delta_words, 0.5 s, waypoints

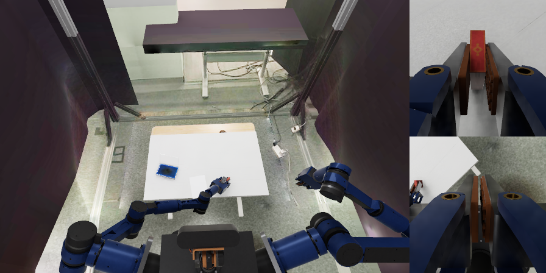R 422 983 430, -1 96 28, 76 19 -62, 2. L 141 1398 631, 44 68 58, 79 0 -61, 10. Camera 1434, 0 82 57, 100 0 0

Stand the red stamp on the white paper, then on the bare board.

R open 2 L up 2 near 1 tipaway 0 close 4
